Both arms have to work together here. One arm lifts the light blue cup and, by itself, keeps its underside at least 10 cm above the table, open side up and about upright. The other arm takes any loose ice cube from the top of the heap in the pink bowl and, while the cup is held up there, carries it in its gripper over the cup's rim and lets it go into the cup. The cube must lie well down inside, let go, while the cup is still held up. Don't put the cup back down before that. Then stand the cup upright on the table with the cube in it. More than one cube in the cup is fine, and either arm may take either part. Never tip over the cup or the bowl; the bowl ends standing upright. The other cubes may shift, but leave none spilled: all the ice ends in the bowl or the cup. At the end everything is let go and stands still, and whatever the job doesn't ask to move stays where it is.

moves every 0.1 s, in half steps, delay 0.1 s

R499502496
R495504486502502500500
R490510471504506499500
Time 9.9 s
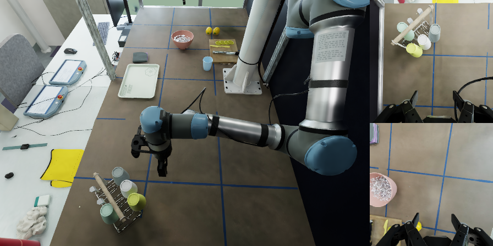C555 R503696718509600496494504600088 L481685329502600500503500600088

R485516451506510499500
R480522429511514498500
R475528406512518501500
R474536385512520501500
R472542364514524503500
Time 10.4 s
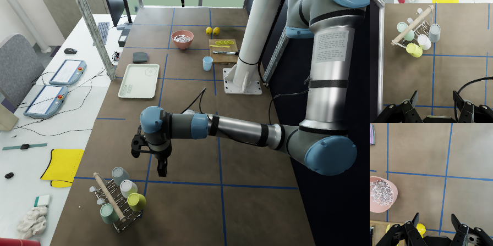C555 R501699711510600499500501600088 L481685329502600500503500600088

R475546346514526503500
R480550331513530505500
R488552316511532507500
R495552306508534510500
R504552300505534512500
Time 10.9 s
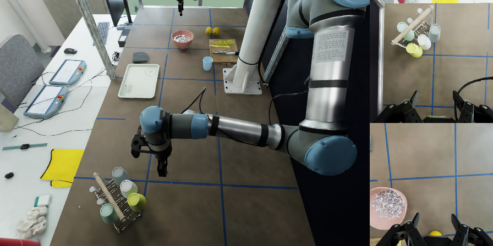C555 R498706688508600505514494599088 L481685329502600500503500600088

R513550296502534511500
R523546296500534510500
R530542302496534509500
R537538309494532509500
R541532325494530509500
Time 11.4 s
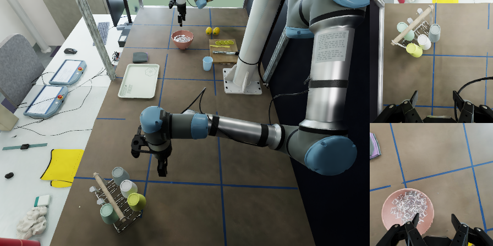C555 R500714658504600505532494595088 L481685329502600500503500600088

R542526341492528508500
R540522364492524506500
R534516389493520504500
R528510418495514503500
R517506446495510503500
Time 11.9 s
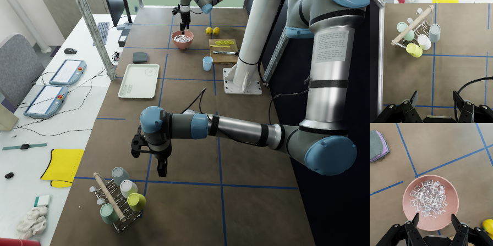C555 R506718636501600501545498589088 L481685329502600500503500600088

R509502469498506501500
R504500482
R502498490
R499498494
R499498496
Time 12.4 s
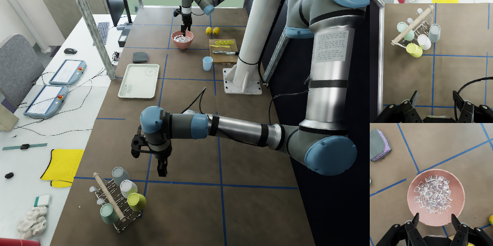C555 R507719631501600500548500588088 L481685329502600500503500600088

hold
hold
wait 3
L494504509500504500500
L473514537498516501500
L443530583497534503500
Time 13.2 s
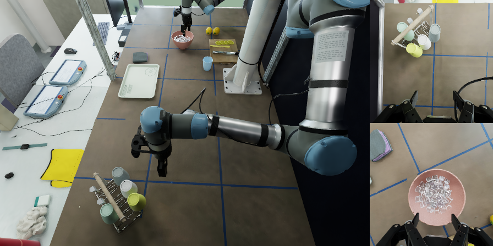C555 R507718630500600500548500588088 L481685330502600500504500600088

L410550645497556505500
L385576715498578508500
L404566689500568508500
L402586750502582509500
L431566695503562507500
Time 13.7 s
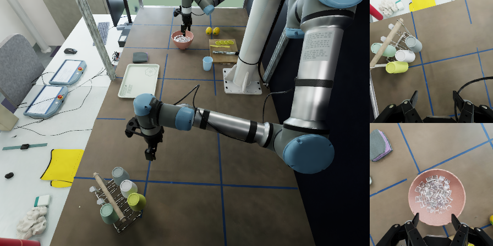C555 R507718630500600500548500588088 L469693351499600498531502595088

L434590770508580510500
L455570716506562508500
L469596805514584511500
L484576743512564509500
L511598837520586511500
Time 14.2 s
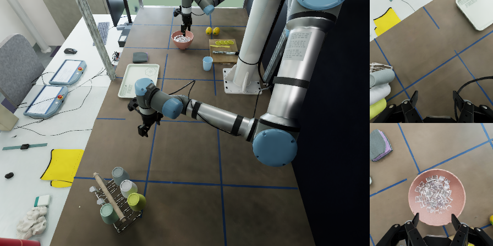C555 R507718630500600500548500588088 L459705386494600503564502577088

L517576767517566508500
L518556702513550505500
L555572780523564507500
L549554721519550505500
L604574835531574507500
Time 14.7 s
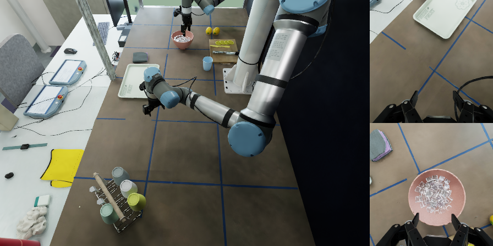C555 R507718630500600500548500588088 L462716425493599513586499551088

L591556768528558504500
L575542705522544503500
L627544772532558503500
L606532712524544504500
L677534803538564503500
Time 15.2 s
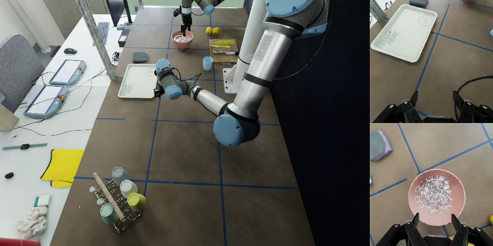C555 R507718630500600500548500588088 L474724464497596528597496524088

L647524740532550503500
L615516681524538502500
L667508724534546502500
L632504671527534500500
L698494732539546499500
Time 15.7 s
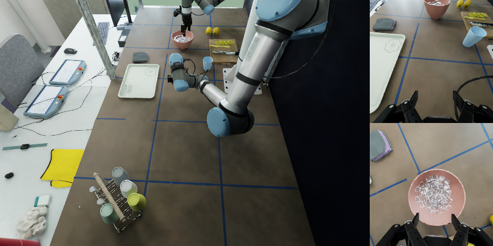C555 R507718630500600500548500588088 L496728499505590543600496498088

L659492681533536500500
L704480708540542497500
L656480656531532497500
L679470664536534496500
L676466652534530496500
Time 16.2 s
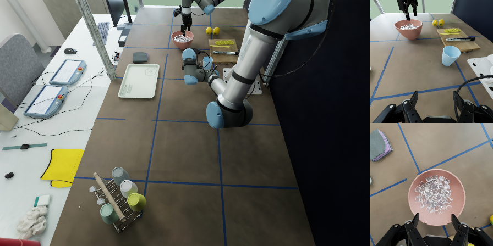C555 R507718630500600500548500588088 L522727528516581556597497477088

L653468627530526497500
L610474590521518497500
L569482555513510499500
L538490530506506499500
L519494515
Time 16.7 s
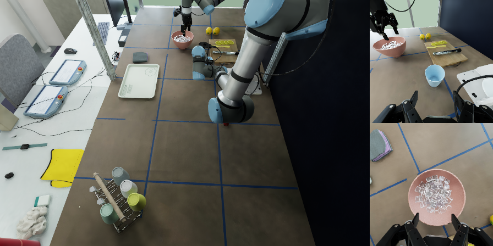C555 R507718630500600500548500588088 L541723545524573564594499466088

L508496508
L505496505
L501498504
hold
hold
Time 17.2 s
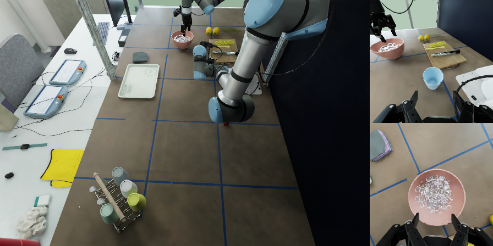C555 R507718630500600500548500588088 L543722546525572565594500465088

hold
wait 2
R498502500500504500495 L501508504502500499500
R498504501500510500495 L503514513504500499500
R494508501500522500483 L505520522507500497500
R490512500500530500483 L508524527509500498500
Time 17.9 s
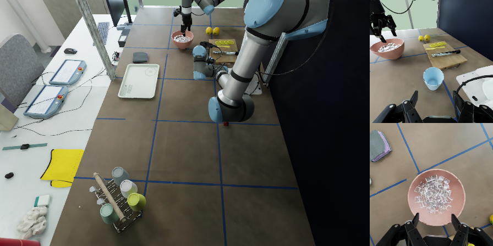C555 R507719631500600500549500587086 L543723547525572565593500464088

R486516499500542500470 L509528531509500496500
R482518500500548500472 L511528531509500496500
R484518500500550500469 L511528533509500496500
R484518498500548500474 L511528533509500496500
R488518499500536500480 L511528533509500496500
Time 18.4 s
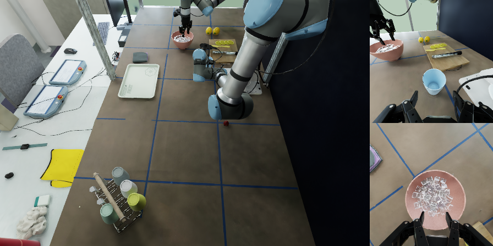C555 R505721631500600500567500575058 L544727551526568568593500464088

R490518500500528500488 L511530533509500496500
R492522498500516500493 L511530533507500497500
R494526499500510500500 L511530533507500497500
R497530497 L513528534
R499532498 L513528534
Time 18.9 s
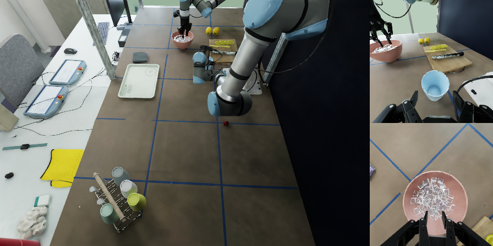C555 R504724631500600500576500564042 L546732556527565571593500464088

R500534498 L513528534
R500534498 L513528534
R500526498 L513528532
R500518498 L513528532
R500512498 L511520525
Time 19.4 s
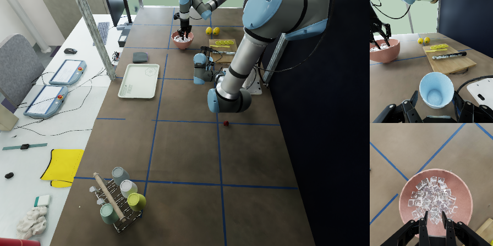C555 R504728631501600500577500564042 L547736561527564572593500464088

R500506498 L508514516
L506508510
L503504505
R500500500500498500460 L503502503500500500460
R500498500500500500460 L501500502500500500460
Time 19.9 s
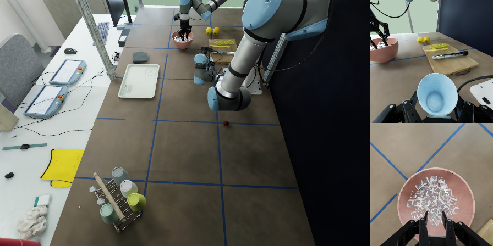C555 R504730631500600500577500564042 L548738563527564572593500464088

R500498500500500500460 L502500500500500500460
hold
R500498500500500500468 L500500500500500500460
R500498500500500500480 L500500500500500500460
R500498500500500500480 L500500500500500500460
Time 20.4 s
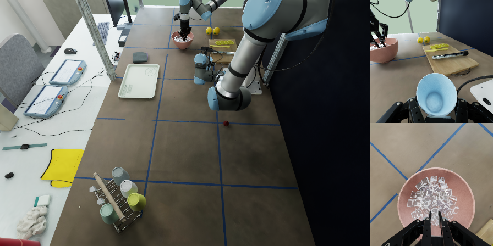C555 R504730631500600500577500564021 L548738564527564572593500464074

R500498500500500500480
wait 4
R500486502 L500484500
R500472500 L498470500
R500458500 L488456499500494500490
R500448500 L477448494500488500490
R501440494 L447440491500474500490
R501434486 L423434488500462500490
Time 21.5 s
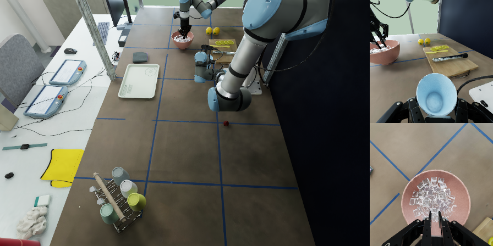C555 R504725631500600500577500564021 L548734564526564572594500466074

R502428474 L401428485498450500490
R502424464 L387422484498444500490
R503420453 L379420482500440500490
R505420446 L373418480500438500490
R504418439 L371418480500436500490
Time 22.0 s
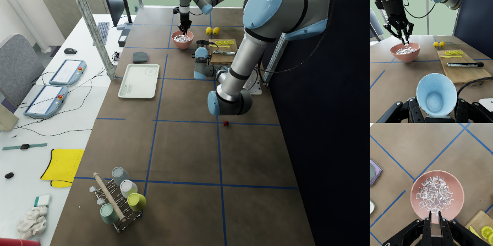C555 R504714627500600500577499564021 L534723562508564576600500490074

R505418433 L371418480500436500490
R504422431 L376420479500438500490
R504424431 L381424480500440500490
R504438441 L399436482500450500490
R504448449 L417448485500460500490
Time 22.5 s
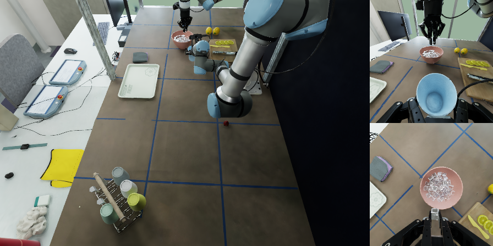C555 R504702617500600500577500564021 L516711560483564575598500522074

R504466464 L443464489500472500490
R504480476 L463478491500482500490
R503490486 L479486495500490502490
R504496493 L488492497
R503500497 L494494501
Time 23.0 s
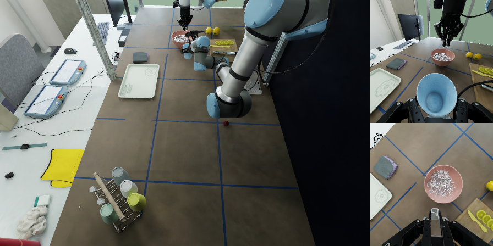C555 R504697612500600500577500564021 L508706558473565571593500536074

R503500497 L496496501
L498496501
hold
hold
hold
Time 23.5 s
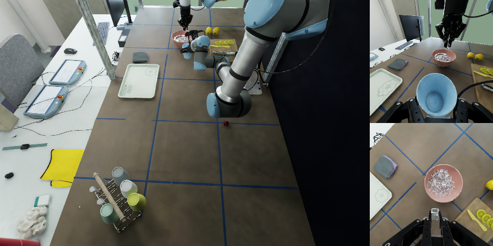C555 R505697612501600500577500564021 L507706559472564571593500537074

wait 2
R497500487496502501490
R494494447486510497490
R490486393475522494490
R492472334460532486490
R495454287452540478490
R501438260447544471490
R509424260447542465490
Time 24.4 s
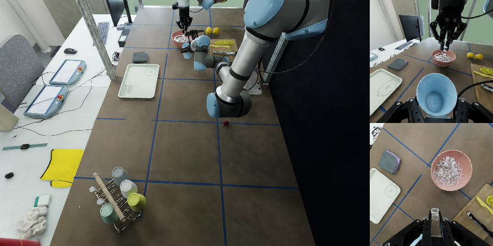C555 R503694594503599485584505554021 L507705559472564571593500537074

R516422284453536464490
R517434331464526469490
R514452388476516478490
R509470434487510487490
R506484466494504492490
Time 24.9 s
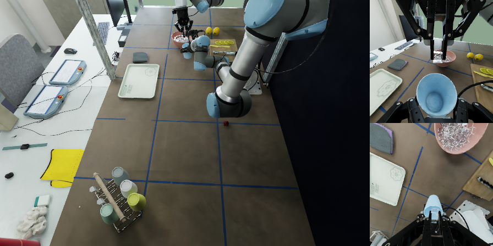C555 R505684565514592463593501538021 L507705559472564571593500537074

R504492484
R502496492
R503498497
hold
hold
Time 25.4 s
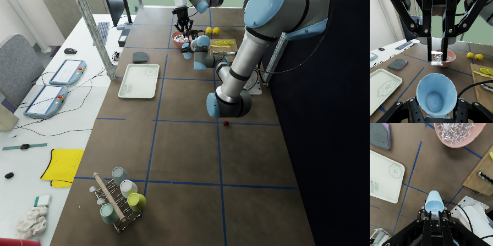C555 R505683562515591461593500537021 L507705559472564571593500537074

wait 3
R501510496
R502518492
R503528488
R503534486
R503538486
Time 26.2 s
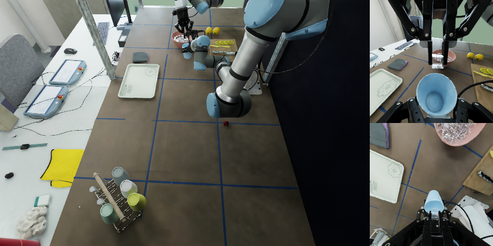C555 R506684561516591461593500537021 L507705559472564571593500537074

R505540487
R506540485
R506540485
R506540485
R506540485
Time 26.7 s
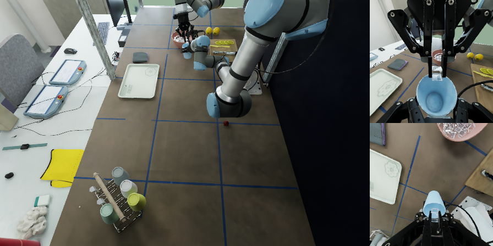C555 R507690559516591461593500537021 L507705559472564571593500537074

R505540487
R505540487
R502530490
R501522494
R501512496500502500514
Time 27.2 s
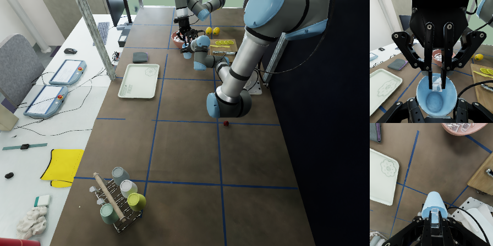C555 R508695556516591461593500537021 L507705559472564571593500537074

R500508500500502500514
R498504500500500500514
R498504501500500502514
R498502501500500502514
hold
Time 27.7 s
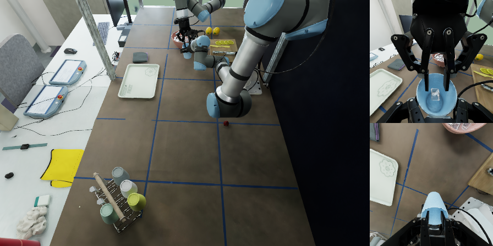C555 R508696556516590460593500537035 L507706559472564571593500537074

hold
hold
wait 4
R499482506
R495468513
R491436539
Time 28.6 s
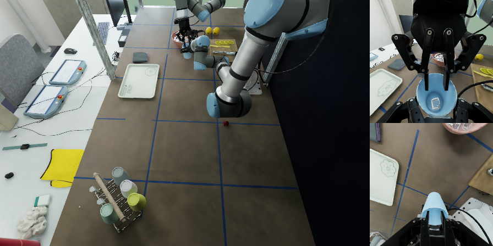C555 R508696556515591460593500537035 L507706559472564571593500537074

R485410562
R485398589
R486394612
R487410606
R490424596
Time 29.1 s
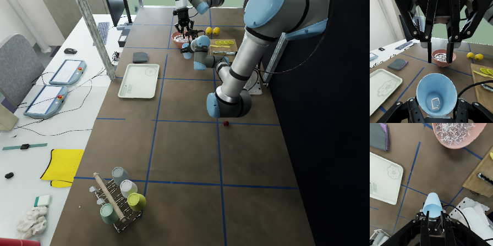C555 R506684566515591460593500537035 L507706559472564571593500537074

R494448568
R496468544
R498482524
R497492512
R499496506
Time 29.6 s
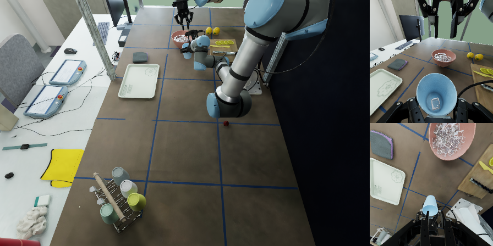C555 R505676576515591460593500537035 L507706559472564571593500537074

R499498504
hold
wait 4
L500512500
L500522500
L500534500
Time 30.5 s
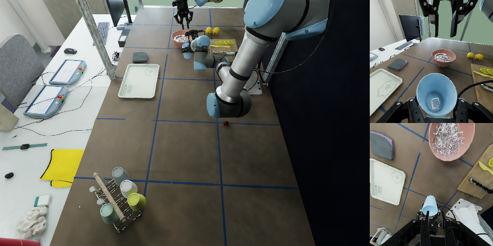C555 R505676576515591460593500537035 L507706559472564571593500537074

L500542500
L500546500
L500548500
L500548500
L500548500
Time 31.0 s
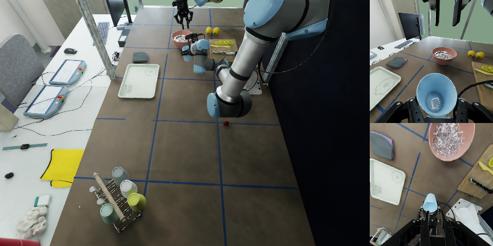C555 R505676576515590460593500537035 L507712558472564571593500537074

L500548502
L500548502
L500548502
L500548502
L500548502
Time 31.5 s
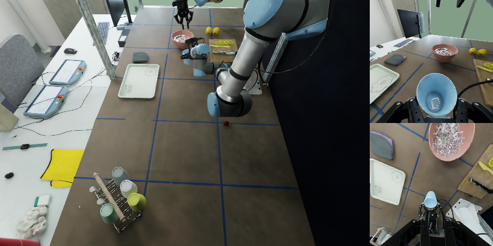C555 R505676576515590460593500537035 L507719558472564571593500537074

L500546502
L500546502
L500546502
L500548502
L500548502
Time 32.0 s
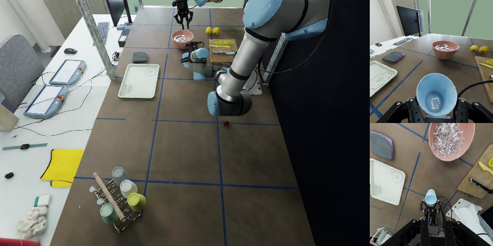C555 R505676576515591460593500537035 L507726558472564571593500537074

L500548502
L500548502
L500546500
L500542500
L500536500
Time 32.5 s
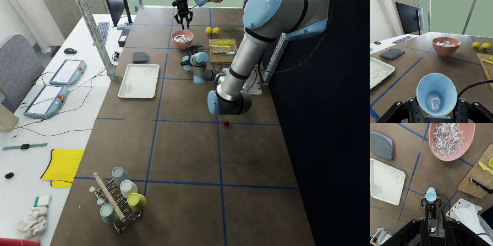C555 R505676576515591460593500537035 L507733558472564571593500537074

L500532502
L500522502
L500514502
L500508502500500500514
L500504502500500500514
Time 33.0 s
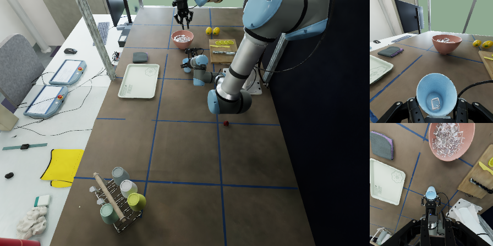C555 R505676576515591460593500537035 L507737558472564571593500537074

L500502502500500500514
L500502502500500500514
L500500502500500500513
hold
hold
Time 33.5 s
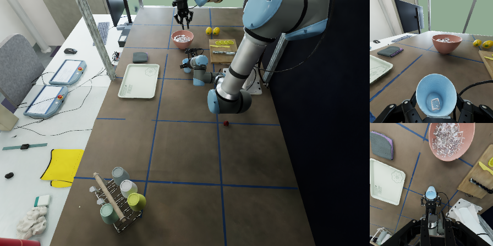C555 R505676576515591460593500537035 L507738558472564571593500537087

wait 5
L505488487
L510476474
L517460453
L523444436
L527424428
L528406426
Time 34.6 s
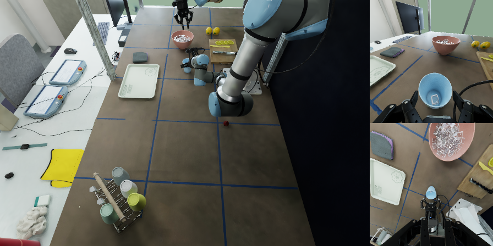C555 R505676576515591460593500537035 L509733554472564571593500537087

L525408436
L519412445
L511436462
L508460475
L503478486
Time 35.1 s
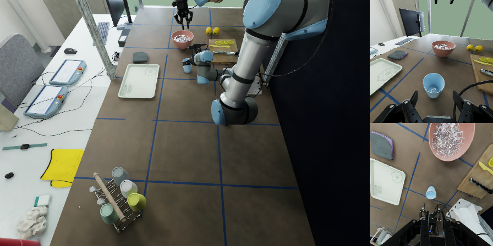C555 R505676576515591460593500537035 L512721546472564571593500536087

L500490492
L499496496
L499498496
hold
hold
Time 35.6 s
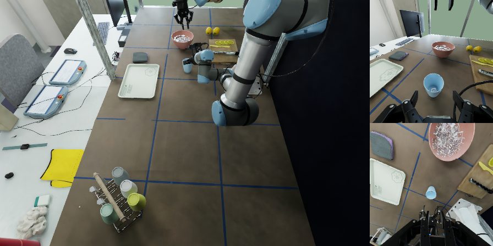C555 R505676576515591460593500537035 L513719544472564571593500537087

hold
hold
hold
hold
hold
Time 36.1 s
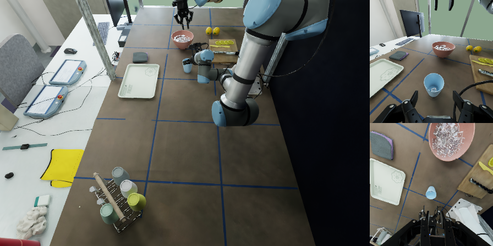C555 R505676576515591460593500537035 L512719544472564571593500537087

hold
hold
hold
hold
hold
